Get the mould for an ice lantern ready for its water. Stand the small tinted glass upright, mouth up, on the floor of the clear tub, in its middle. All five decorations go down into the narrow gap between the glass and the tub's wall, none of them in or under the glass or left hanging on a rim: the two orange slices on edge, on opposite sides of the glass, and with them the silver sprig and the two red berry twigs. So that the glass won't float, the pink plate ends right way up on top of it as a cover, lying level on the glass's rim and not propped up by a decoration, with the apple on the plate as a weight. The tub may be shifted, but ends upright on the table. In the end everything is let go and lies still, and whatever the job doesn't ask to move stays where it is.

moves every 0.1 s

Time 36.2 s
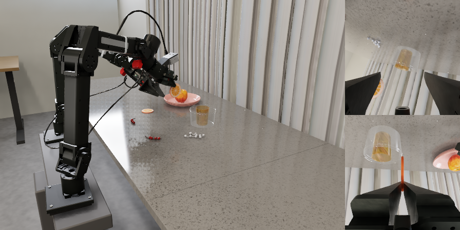C519 R502571530559564548437499578003 L486588551573556460526532591073

L490511515501487519500
L490512514502487518500
L489514513501487519500
L489513513501487519500
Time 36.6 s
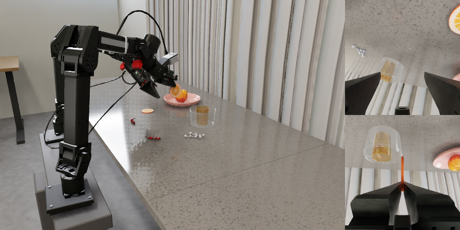C519 R502571530559564548437499578003 L482591557563573473504532595073

R509502505500504500497 L489513514501487519500
R518505510500508499497 L489513514501487518500
R528509515500512499497 L490513513501487518500
R532512516500515499497 L490511512501488517500
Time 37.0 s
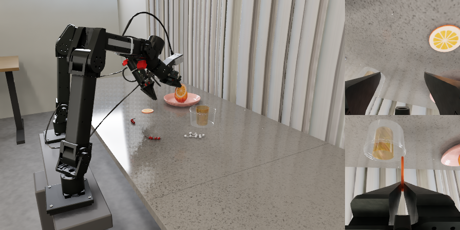C519 R509572534565563542446500584003 L479595562549586484482527594073

R525509511501512499497 L493509508501491512500
R524509511501512499497 L492509508501491512500
R529509514501514499497 L492509509501490514500
R524510511500512500497 L493508508500492512500
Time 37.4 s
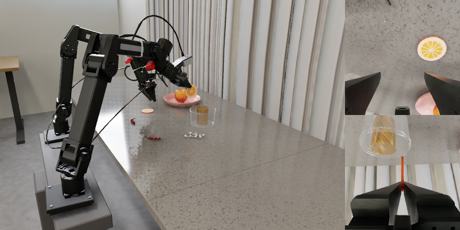C519 R519575539572562532460499592003 L476598566536593491468521592073

R522512508499511501497 L492508507500492511500
R522509510500511500497 L493507508501492511500
R522511509499511500497 L494507508501492511500
R515511505498508500497 L495506505500494508500
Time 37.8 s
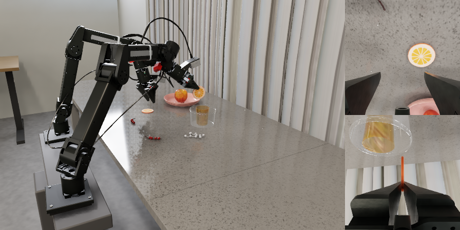C519 R527577543576561523472499596003 L474599569524597495458515589073

R507508501499504500497 L494507506500493509500
R503504500 L493508508501491511500
R502503500 L492509509502491512500
R501503500 L494506505501494508500
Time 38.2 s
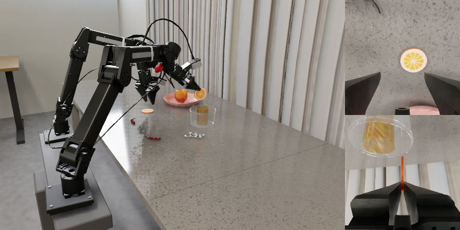C519 R528578543576561521474499597003 L472602571513599498449509585073

R501503500 L496504504500495506500
R501503500 L496504504500495507500
R501503500 L494506506501494508500
R501503500 L493507506501493509500
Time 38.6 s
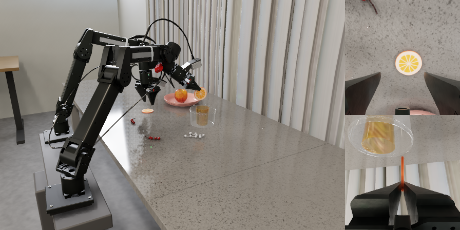C519 R528578543576561521474499597003 L470602573505600499444504583073

R501502500 L494506506501494508500
L496505503500496505500
L497503502500497503500
L499502501
